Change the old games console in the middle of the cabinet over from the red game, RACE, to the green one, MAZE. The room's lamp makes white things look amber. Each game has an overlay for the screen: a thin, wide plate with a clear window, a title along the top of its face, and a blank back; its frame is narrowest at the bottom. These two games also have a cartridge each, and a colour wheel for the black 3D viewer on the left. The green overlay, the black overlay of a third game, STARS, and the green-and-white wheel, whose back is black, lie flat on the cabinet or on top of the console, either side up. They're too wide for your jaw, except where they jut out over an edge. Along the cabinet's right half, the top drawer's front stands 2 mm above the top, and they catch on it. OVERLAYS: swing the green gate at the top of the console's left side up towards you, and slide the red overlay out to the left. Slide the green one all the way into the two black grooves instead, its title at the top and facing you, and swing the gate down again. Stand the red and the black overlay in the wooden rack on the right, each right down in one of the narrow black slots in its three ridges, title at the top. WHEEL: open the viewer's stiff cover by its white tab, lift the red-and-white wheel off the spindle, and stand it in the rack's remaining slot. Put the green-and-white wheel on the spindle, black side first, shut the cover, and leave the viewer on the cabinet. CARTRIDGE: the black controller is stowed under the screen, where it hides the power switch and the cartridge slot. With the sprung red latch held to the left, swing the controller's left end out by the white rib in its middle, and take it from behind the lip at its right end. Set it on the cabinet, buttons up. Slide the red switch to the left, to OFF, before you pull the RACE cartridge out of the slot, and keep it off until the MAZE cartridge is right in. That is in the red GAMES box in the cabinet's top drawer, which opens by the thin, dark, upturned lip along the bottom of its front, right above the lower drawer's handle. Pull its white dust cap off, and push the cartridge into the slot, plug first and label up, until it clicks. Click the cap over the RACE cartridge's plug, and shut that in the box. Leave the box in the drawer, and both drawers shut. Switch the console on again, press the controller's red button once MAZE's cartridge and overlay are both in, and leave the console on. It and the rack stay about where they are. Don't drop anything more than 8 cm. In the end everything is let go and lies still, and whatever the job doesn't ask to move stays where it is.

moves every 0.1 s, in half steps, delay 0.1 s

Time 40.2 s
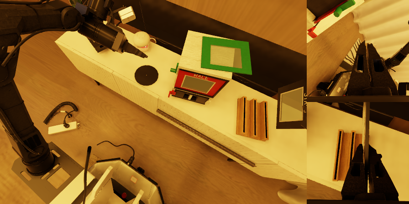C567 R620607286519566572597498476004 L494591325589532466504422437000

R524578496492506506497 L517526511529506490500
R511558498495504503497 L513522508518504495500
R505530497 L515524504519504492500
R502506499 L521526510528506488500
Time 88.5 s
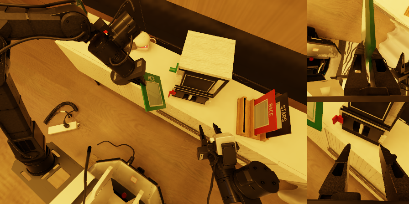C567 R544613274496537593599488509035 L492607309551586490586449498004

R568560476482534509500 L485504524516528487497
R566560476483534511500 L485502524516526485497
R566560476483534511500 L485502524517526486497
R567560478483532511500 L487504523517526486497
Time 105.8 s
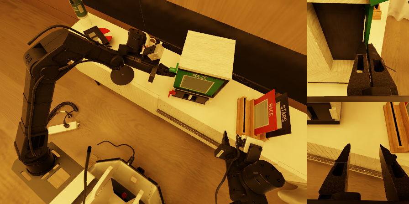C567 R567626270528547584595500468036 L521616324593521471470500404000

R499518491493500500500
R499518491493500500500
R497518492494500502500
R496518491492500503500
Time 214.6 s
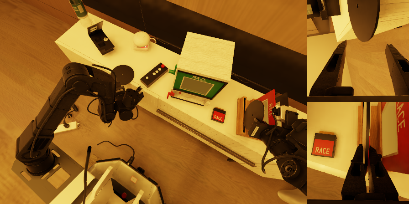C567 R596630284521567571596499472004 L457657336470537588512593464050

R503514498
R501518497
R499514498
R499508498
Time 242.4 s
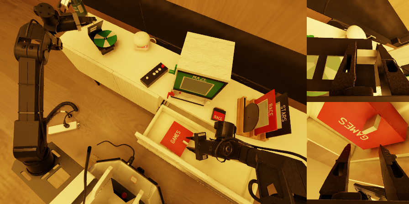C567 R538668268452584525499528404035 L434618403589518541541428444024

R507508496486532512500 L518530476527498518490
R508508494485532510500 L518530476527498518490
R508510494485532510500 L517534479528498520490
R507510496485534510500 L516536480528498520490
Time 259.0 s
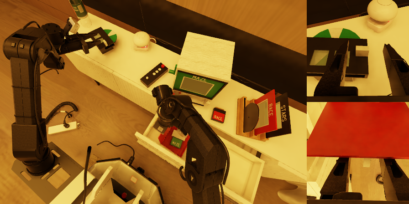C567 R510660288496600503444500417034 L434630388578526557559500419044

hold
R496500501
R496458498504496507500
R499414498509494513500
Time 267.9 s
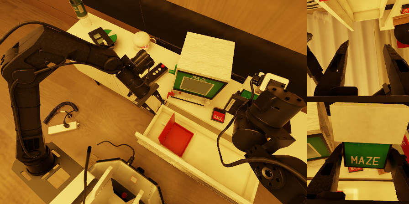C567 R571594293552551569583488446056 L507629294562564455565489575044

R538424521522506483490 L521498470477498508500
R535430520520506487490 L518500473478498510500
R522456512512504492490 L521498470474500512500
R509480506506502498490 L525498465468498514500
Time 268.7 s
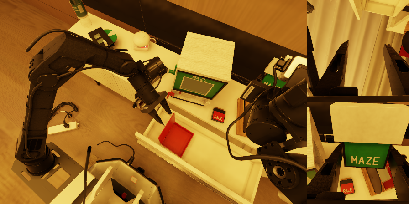C567 R578581296559536573580486442056 L513628283555554437561526575044

R501494502 L511502483489500505500
R501496502 L508502487491500504500
R501494502 L509498485489500505500
R501494502 L511500483487500506500
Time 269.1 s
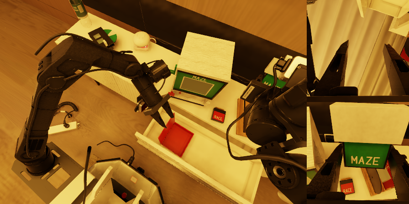C567 R578581296559536573580486442056 L515628281554551433559533573044

R501496502 L511500483487500506500
R501494502 L510500486487498506500
R501496502 L508500487491500504500
R501496502 L506502491
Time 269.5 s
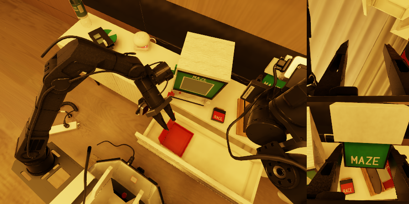C567 R578581296559536573580486442056 L516627278553547430557542571044

R501494502 L504506495
R501494502 L502508496
R501494502 L501508494
R501496502 L501508494
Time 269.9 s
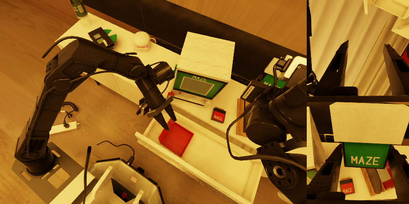C567 R578581297559535573580486442056 L517627278553547429558542570044

R501496502 L499508496
R501496502 L501508497
R501496502 L501506497
R501496502 L501506494
R501496502 L501508494
L499508496
L499508496
L501508497
R486522483496494512490 L494504499506506491500
R473544467490488525490 L488502501515510478500
R479534468491490518490 L488502501509508485500
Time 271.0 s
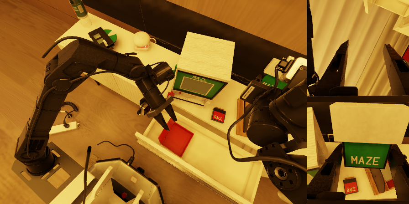C567 R575585295553542574583493445056 L516627277553546429563534570044

R482532466489492517490 L487498502509508485500
R475540459488492525490 L488494503515512476500
R482534466488494518490 L489494502511508483500
R481534464487492516490 L489494502511508483500
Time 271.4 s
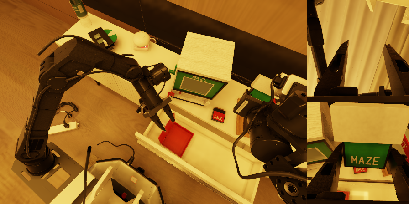C567 R571592288542554573586500450056 L514627278554545429571521567044

R472542458482490524490 L488494501517512475500
R482532466487494516490 L492494503511508483500
R482528466486494514490 L489494502511508483500
R472536461481492522490 L488494503517512475500
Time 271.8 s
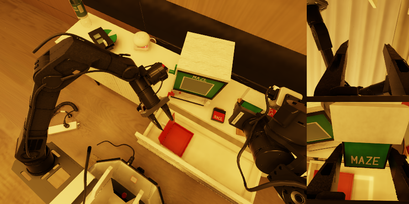C567 R566599283530565570588508454056 L512627278555544429578504563044

R465544454474490527490 L485492503517514472500
R464544457473488525490 L485492503517514472500
R464538459473488525490 L485494503517512472500
R463536462473488525490 L485494503520512472500
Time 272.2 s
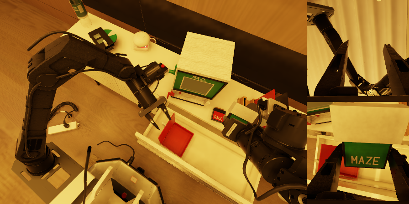C567 R559607274511581558589518459056 L510626278556542429582480553044

R461534466473488525490 L485494503520514472500
R457534468473488525490 L485492503519514471500
R454530470473488525490 L486494504517514472500
R454528473473488525490 L486494504518512473500
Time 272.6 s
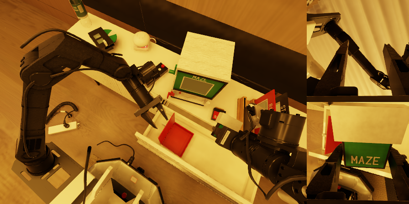C567 R550613268491590544589527462056 L507625279557540428580455540044

R451524477476486525490 L487494506518512473500
R445524479477484527490 L488494503520514472500
R445522481475484528490 L488496503518514473500
R443518483475484528490 L487494502518514473500
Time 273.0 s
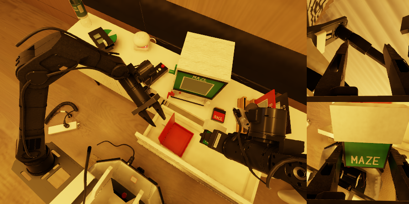C567 R540616263470591528586538466056 L505624279558538428572435524044

R443516487477484530490 L488494503518512473500
R442516488477484530490 L491494504517512472500
R443516490477486530490 L491494504519512471500
R438516490477484530490 L492494506520512472500
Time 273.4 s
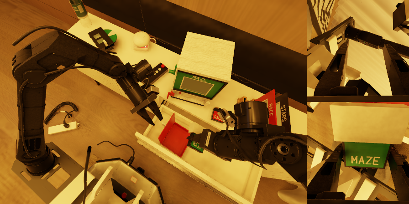C567 R530618262450586512579551467056 L503623280558536427559419507044

R438514493478484529490 L492494506520512472500
R438514493479484530490 L493494504518512473500
R461512495486490519490 L496492505520512472500
R484510494492496506490 L496492505520512472500
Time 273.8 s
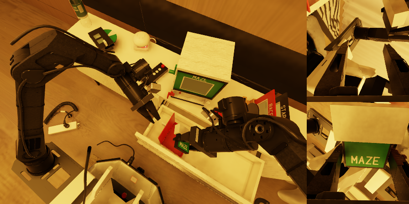C567 R520620261435576499572561467056 L502623281559535427543410492044

R494502494 L497492507520512472500
R495496496 L499492506520512472500
R495498496 L500494507520512472500
R496498493 L499496506520512472500
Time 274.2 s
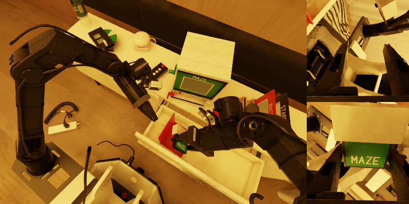C567 R520621261435576498572561466056 L501622281559534427520406473044

R496498493 L501496504520512472500
R496498493 L502496503520512472500
R496498493 L503496505520512472500
R496500493 L503496505520512472500
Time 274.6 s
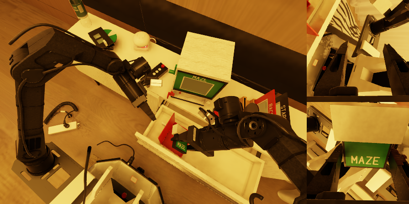C567 R520621261435576498572561466056 L501621282559533426497410457044

R496500493 L503498505518512473500
R496498493 L505498504518512473500
R496498493 L505498504520512472500
R496498493 L505498504520514472500
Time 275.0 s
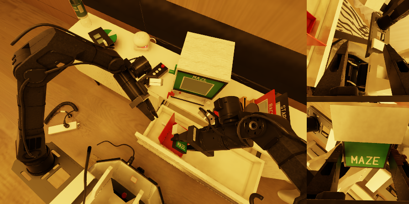C567 R520621261435576498572561466056 L501620283559532426475420446044

R497498495 L507496503521514474500
R497498495 L508496502520512475500
R497498495 L509496499520512472500
R497500495 L509500499520514472500
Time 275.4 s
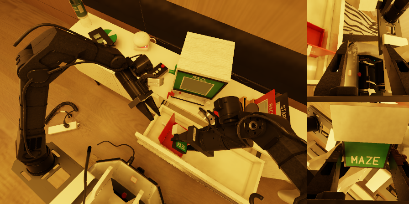C567 R519621261435576497572561466056 L502619283558532425455436438044

R497500495 L509500499521514474500
R495498496 L510500501521512474500
R495498496 L510498501520514472500
R497500495 L509498499521514474500
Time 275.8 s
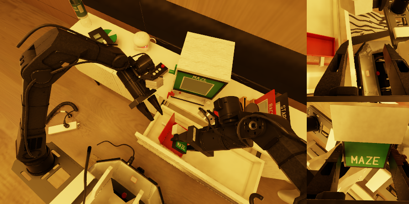C567 R519621261435576497572561466056 L503619284557532424438457435044

R498500497 L511500498521514474500
R498498497 L512498497520514472500
R498500497 L513500498521514474500
R497500495 L512500497521514474500
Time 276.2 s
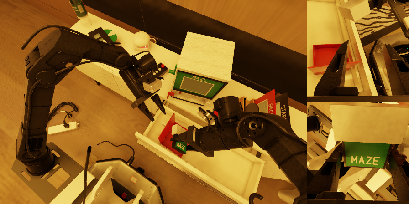C567 R519621261435576497572561466056 L505619283556533424425480437044

R498500497 L514498496521514474500
R498500497 L514498496521514474500
R498500497 L514498496520514472500
R497500495 L514500496520514472500
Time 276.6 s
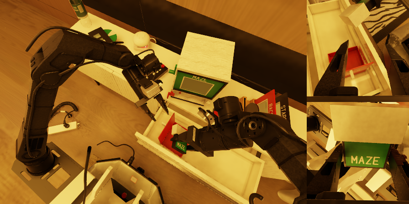C567 R519621261435576497572561466056 L507618283555534423418505444044

R497500495 L513500494521514474500
R498500497 L513500494521514474500
R498500497 L514498493521516474500
R498500497 L514500493521516474500
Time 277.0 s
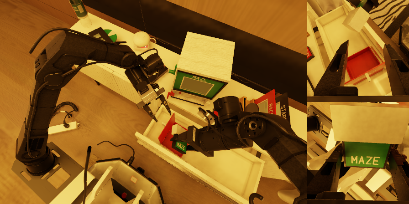C567 R519621261435576497572561466056 L509618282553535423416530455044

R497500495 L516500492521514474500
R497500495 L516500492521514474500
R498500497 L516498492520516472500
R498498497 L516498492520516472500
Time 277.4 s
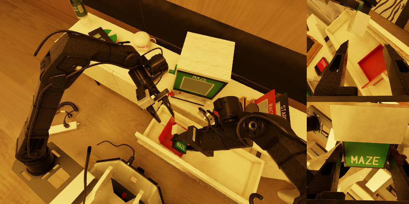C567 R519621261435576497572561466056 L512618281552537423420552471044

R498500497 L516500492520516475500
R497500495 L516500492520514475500
R497500495 L512500492512508485500
R498500497 L512500492513510484500
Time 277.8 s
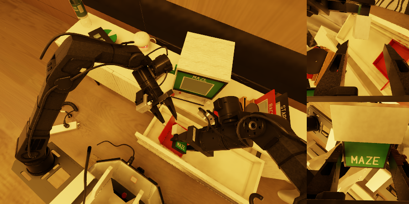C567 R519621261435576497572561466056 L514618280551538423426566484044

R498498497 L514498493519514478500
R498500497 L510500493512508485500
R497500495 L505500497504502495500
R497500495
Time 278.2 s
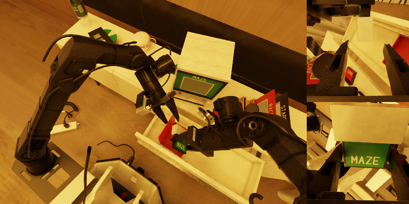C567 R519621261435576497572561466056 L516618279550539423433574494044

R498500497
R498498497
R498500497
R497500495
R497500495
R498500497
R498498497
R498500497
R497500495
R497500495
R498500497
R498500497
R498498497
R497500495
R497500495
R498500497
R498498497
R498500497
R498500497
R497500495
R497500495
R498500497
R498498497
R498500497 L516512477
R497500495 L533524456501502497500
R497500495 L528522455
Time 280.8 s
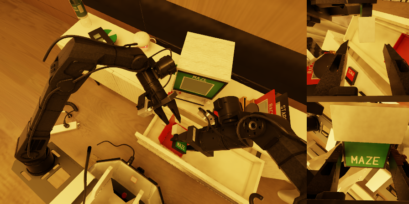C567 R519621261435576497572561466056 L519619276551540424434575495044

R498500497 L528526455
R500500500 L500500500500500500500
L500500500500500500500
L499496524501494502500
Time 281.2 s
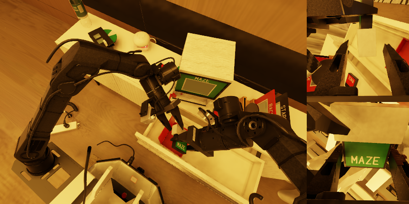C567 R519620261435576497572561466056 L519621275550541424433574495044

L505492511
L499496506
L499498503
hold
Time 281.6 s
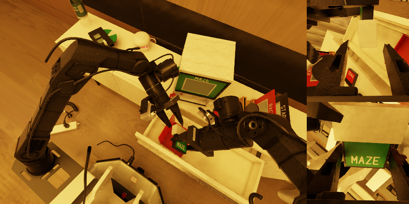C567 R519620261434575497572561466056 L520620276551541424434575495044

hold
R484482505505502504490 L478486522499498503500
R469466511507502510490 L460474541499496506500
R462460511509500511490 L457466550501494504500
R456454513510500512490 L453458555503492505500
R447446514511500517490 L448452559504492507500
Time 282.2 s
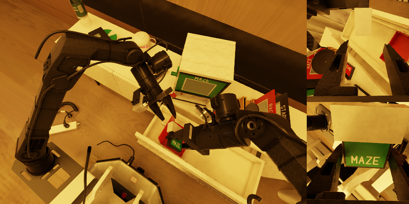C567 R513615263429571500567567467056 L511615284551543426430572494044

R442440517512498518490 L451434556509492506500
R442440517515498519490 L459424546513492506500
R463462510512498511490 L474442512511500505500
R487484502505500504490 L488466486503506505500
